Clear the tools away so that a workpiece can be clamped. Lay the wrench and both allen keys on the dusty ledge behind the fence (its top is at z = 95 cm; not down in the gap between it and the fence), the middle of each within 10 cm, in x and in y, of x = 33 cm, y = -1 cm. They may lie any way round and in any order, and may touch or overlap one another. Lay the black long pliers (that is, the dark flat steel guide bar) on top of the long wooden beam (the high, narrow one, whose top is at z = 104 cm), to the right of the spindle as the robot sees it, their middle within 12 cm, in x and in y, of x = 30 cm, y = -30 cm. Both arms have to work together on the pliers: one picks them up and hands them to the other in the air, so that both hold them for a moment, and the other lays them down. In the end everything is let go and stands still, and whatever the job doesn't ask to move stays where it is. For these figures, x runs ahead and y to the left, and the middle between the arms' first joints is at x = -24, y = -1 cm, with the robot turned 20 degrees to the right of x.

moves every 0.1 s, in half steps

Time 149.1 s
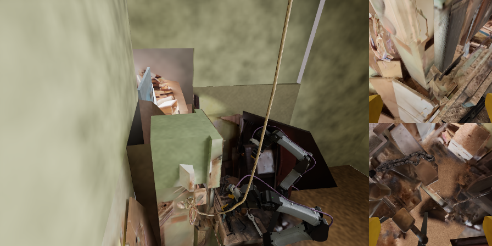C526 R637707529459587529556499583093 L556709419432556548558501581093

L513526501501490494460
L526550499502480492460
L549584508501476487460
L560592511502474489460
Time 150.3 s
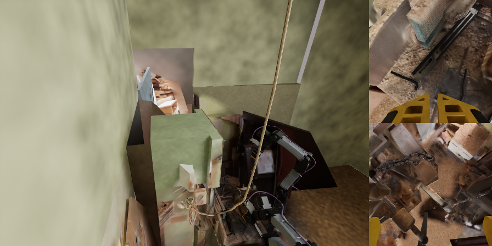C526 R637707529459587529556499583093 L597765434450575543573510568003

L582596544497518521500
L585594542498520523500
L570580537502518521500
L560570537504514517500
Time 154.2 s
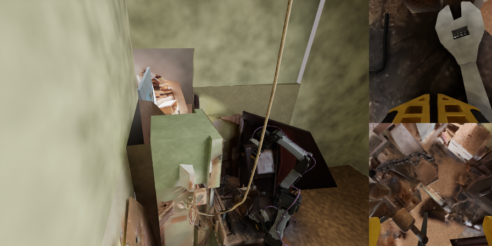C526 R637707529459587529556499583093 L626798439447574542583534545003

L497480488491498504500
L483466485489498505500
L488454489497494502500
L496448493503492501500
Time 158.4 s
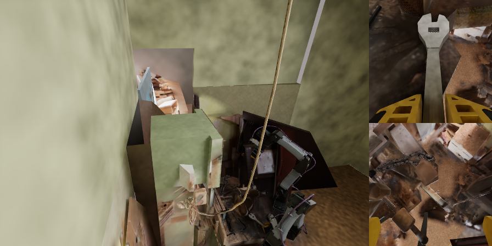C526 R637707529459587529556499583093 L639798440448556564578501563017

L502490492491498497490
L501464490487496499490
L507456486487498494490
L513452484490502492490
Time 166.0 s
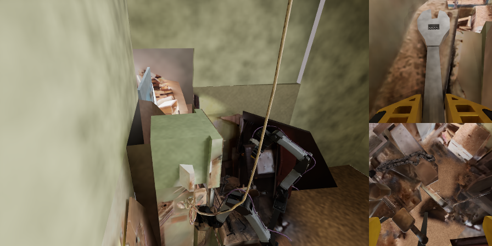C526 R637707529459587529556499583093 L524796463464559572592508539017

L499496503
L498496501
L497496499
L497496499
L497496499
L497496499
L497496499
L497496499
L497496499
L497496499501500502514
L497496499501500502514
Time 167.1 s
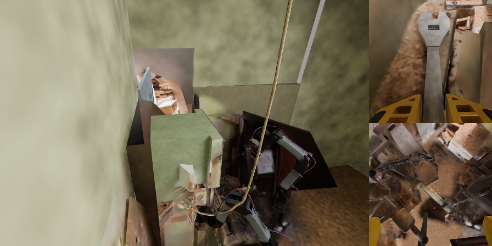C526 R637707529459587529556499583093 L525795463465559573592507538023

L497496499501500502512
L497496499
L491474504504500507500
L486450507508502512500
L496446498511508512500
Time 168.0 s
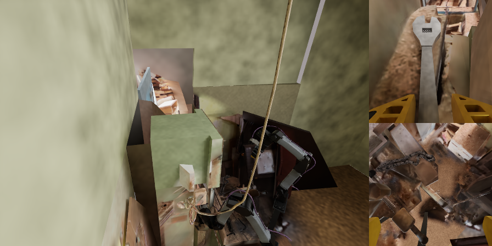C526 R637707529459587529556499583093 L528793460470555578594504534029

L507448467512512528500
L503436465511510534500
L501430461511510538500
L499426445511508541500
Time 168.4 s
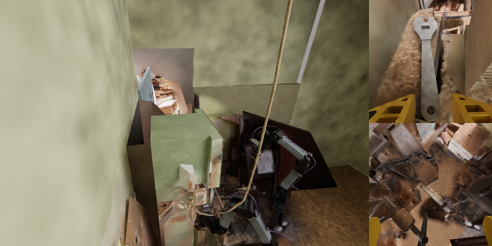C526 R637707529459587529556499583093 L530790454469550581595508531029

L503428433511506541500
L504428420509498535500
L503430414507492529500
L508436403507478510500
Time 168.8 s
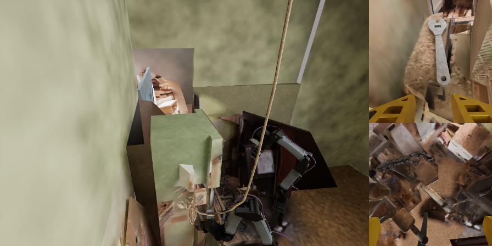C526 R637707529459587529556499583093 L531783440461545581592514536029

L516446394506466491500
L526456384508438466500
L534470379509414441500
L562488399513390422500
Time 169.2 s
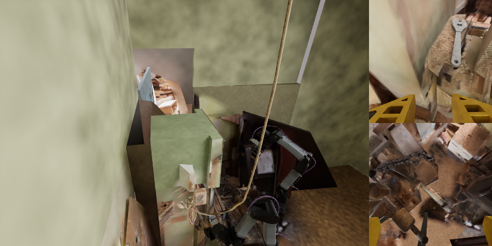C526 R637707529459587529556499583093 L534774424446547569579500562029

L583502416515376411500
L614516426518364416500
L634526430517356424500
L638526432515366447495
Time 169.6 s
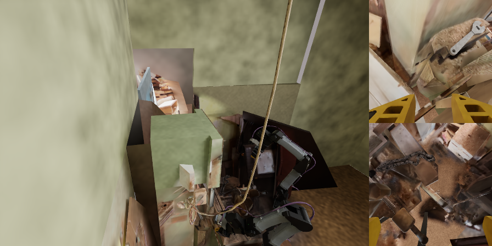C526 R637707529459587529556499583093 L551768422435563544533471590029

L630520432513374465495
L608522442508396480500
L586520452503416491500
L556534458489428495500
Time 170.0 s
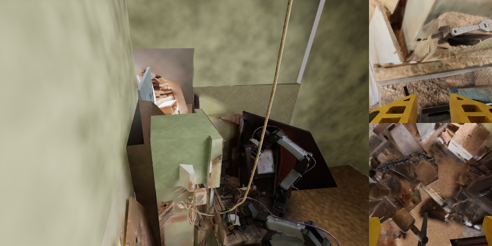C526 R637707529459587529556499583093 L569768425433568528500461592026

L536538471483438499500
L508552476472440504500
L489556483468442514500
L471554493476450521500
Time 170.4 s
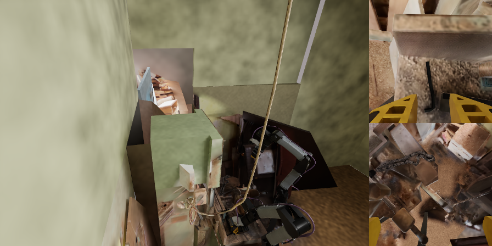C526 R637707529459587529556499583093 L577783423438578496474484595026

L461548507486460526500
L450532512500472529500
L448528508501482526500
L462514497499492520500
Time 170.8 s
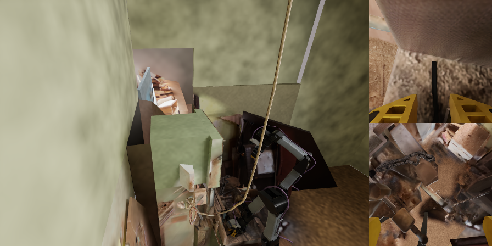C526 R637707529459587529556499583093 L574794425437576484464489592026

L475502488493500514500
L481490489493502514500
L484488484490502514500
L487490477487502513500
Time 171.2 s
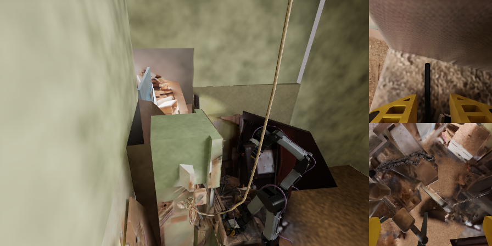C526 R637707529459587529556499583093 L573795426436575486463485592026

L488490474486500512500
L489490473483500511500
L488490472483500511500
L489490473486500512500
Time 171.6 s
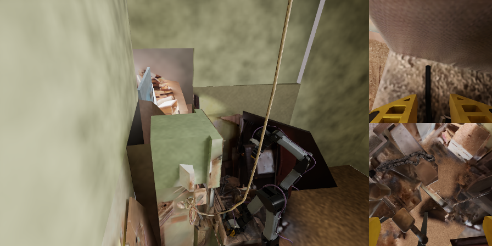C526 R637707529459587529556499583093 L572794426434574485464487592026

L491492479489500509500
L494494484493500507500
L494494494
L496498498
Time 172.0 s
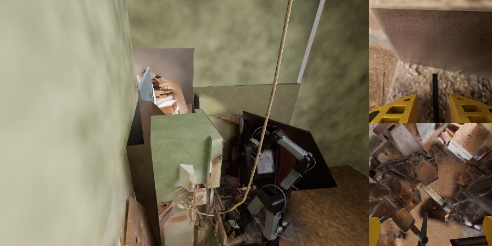C526 R637707529459587529556499583093 L571793423432571482465489593026

hold
hold
hold
hold
L489510517506496501500
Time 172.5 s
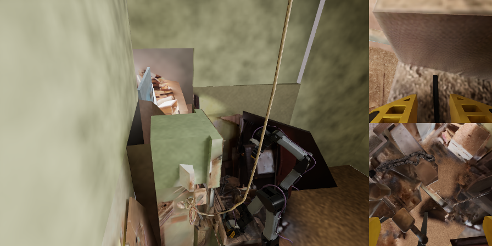C526 R637707529459587529556499583093 L571793423431570482465489593026

L476518533511494502500
L478522529508496502500
L483516526510500501500
L491512518507502500500
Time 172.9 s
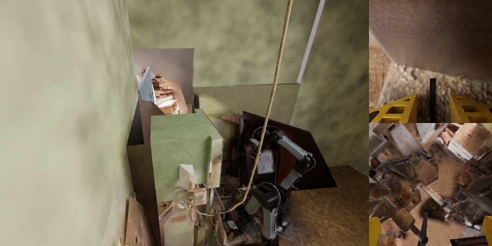C526 R637707529459587529556499583093 L569797424432570481463489592026

L495514511
L501518504
L504520502502500496500
L507520503
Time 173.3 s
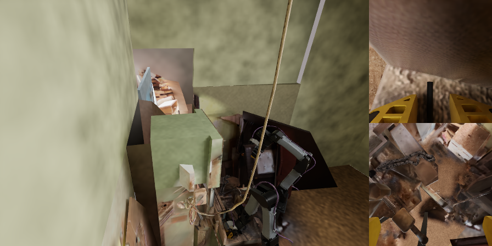C526 R637707529459587529556499583093 L568798424430569481463488592026

L510522501500500493500
L512520499501500490474
L513520498501500490474
L514518503502500489490
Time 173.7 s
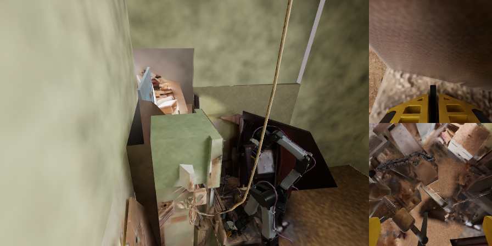C526 R637707529459587529556499583093 L567798424429567480463489592005

L514518503504500488500
L514518503504500488500
L514518503504500488500
L523490499501500487496
L533462495497500485496
L538458496498506482496
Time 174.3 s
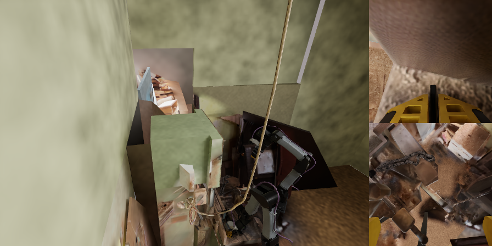C526 R637707529459587529556499583093 L570796423432570480463490592005

L535456503502512484496
L527458508507518488496
L523454509509522492496
L514460507508518497496
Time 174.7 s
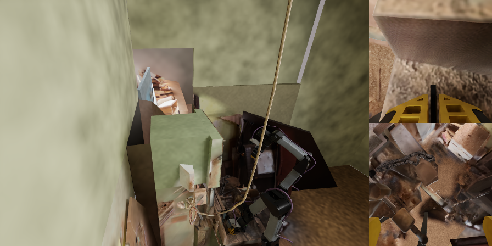C526 R637707529459587529556499583093 L573791425434574488467486593005

L507468510506514501496
L503484505501508502496
L506490501498506501496
L504490502
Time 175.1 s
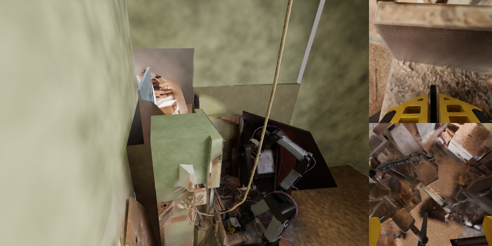C526 R637707529459587529556499583093 L573788425433574492470483594005

L504488502
L502488503
L502488503
L501490502
L500494500
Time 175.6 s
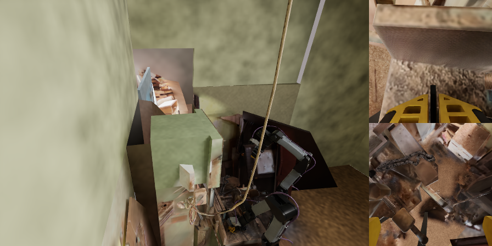C526 R637707529459587529556499583093 L573787426433574494472483594005

hold
hold
hold
hold
L503486512509516496496
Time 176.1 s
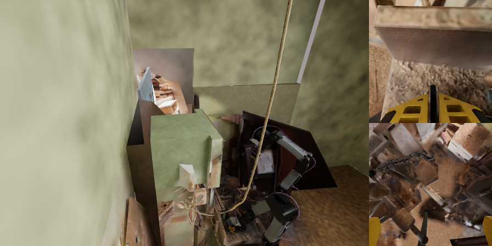C526 R637707529459587529556499583093 L574787426433574493473484595005

L508472523516534492496
L511442538531556496496
L511422553537572502496
L501404555539578519496
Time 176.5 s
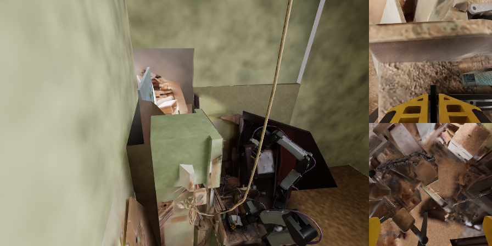C526 R637707529459587529556499583093 L575777428435573521496468595005

L490390557538582535496
L464390543525574548496
L441384537515568559496
L405390530498566569496
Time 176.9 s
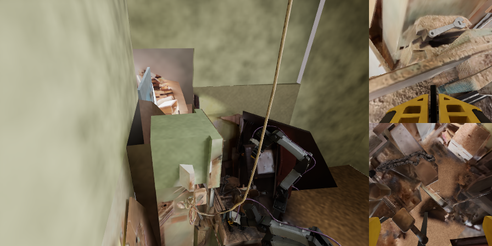C526 R637707529459587529556499583093 L568764428431557545526461589005

L382396525486570577496
L356412514474578587496
L336408510470586599496
L337420515473590607496
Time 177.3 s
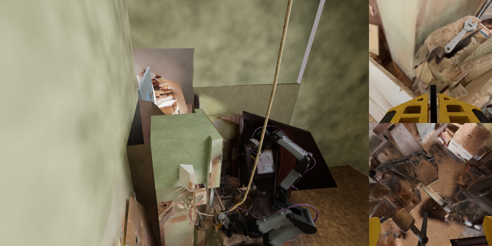C526 R637707529459587529556499583093 L548768421435556552552483584005

L349438519473592607496
L375466540480586600496
L396494553482580589496
L428510586488568568496
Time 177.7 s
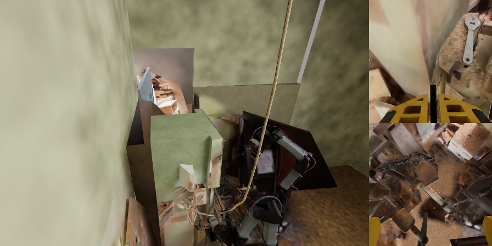C526 R637707529459587529556499583093 L531775423443546568579510560005

L446518610494560552496
L457512627498544533496
L462514626502528513496
L469514605505512497496
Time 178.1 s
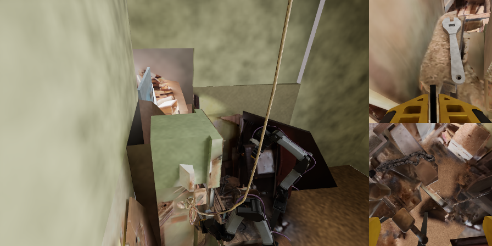C526 R637707529459587529556499583093 L527782442456545577590520540005

L472524588505502482496
L476530569505496475496
L478532560505496475496
L476526554504496478496
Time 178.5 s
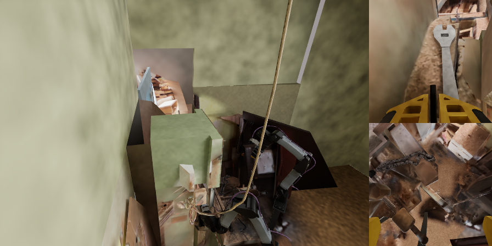C526 R637707529459587529556499583093 L524786454461550577592513538005

L473522549503494483496
L469516547504492488496
L466512547503490493496
L466512547505492497496
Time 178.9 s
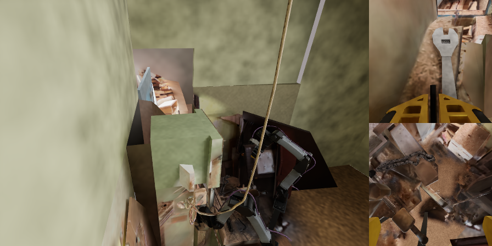C526 R637707529459587529556499583093 L522788461462553575591509540005

L468510545507494503496
L486506536508502502496
L501500531511508502496
L498492523512508504496
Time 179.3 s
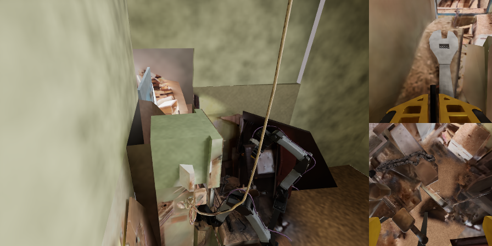C526 R637707529459587529556499583093 L521790464462554575591509539005

L496492519512508504496
L495492518512506504496
L495492518512506504496
L495492518514506503496
L495492518512506504496
L494490516512506504496
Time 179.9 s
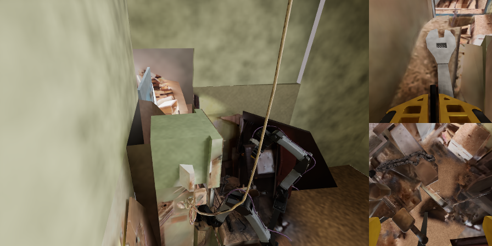C526 R637707529459587529556499583093 L522792465464554576592508538005

L491484516511504505496
L489480512509502506496
L490482507505500504496
L495492503
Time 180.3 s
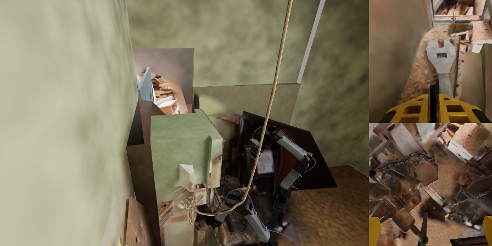C526 R637707529459587529556499583093 L521789467464550579592509537005

hold
hold
hold
L499500498500500500514
L499500498500500500511
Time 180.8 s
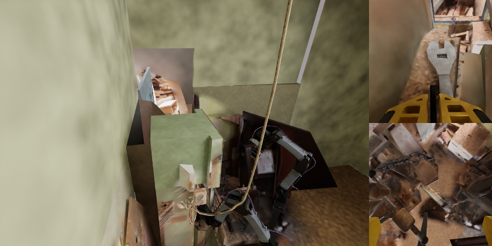C526 R637707529459587529556499583093 L521789467464550579592509537011

L499500498500500500509
hold
L509484492506506501500
L516466484514510503500
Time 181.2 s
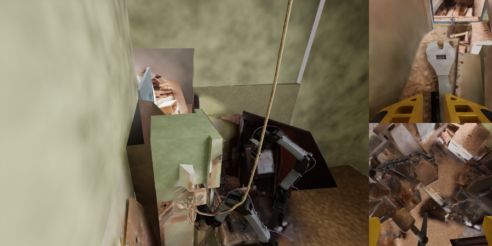C526 R637707529459587529556499583093 L521789467465549580593508536015

L524464475515514504500
L529468461516514506500
L526464456514512510500
L521456460514512517500
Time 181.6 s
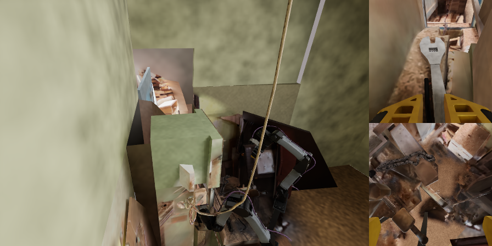C526 R637707529459587529556499583093 L525788462469544584594504533015

L518448459511510524500
L518444455512508528500
L521444445510508529500
L523444437510508529500
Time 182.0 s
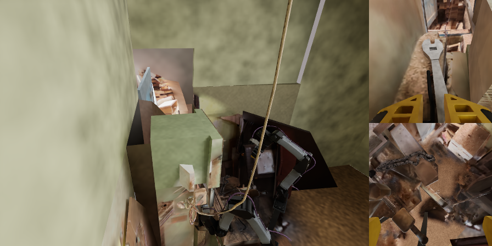C526 R637707529459587529556499583093 L527784455468537587595509531015

L526444427509506528500
L527444422509504525500
L532446414511498512500
L534448407510494501500
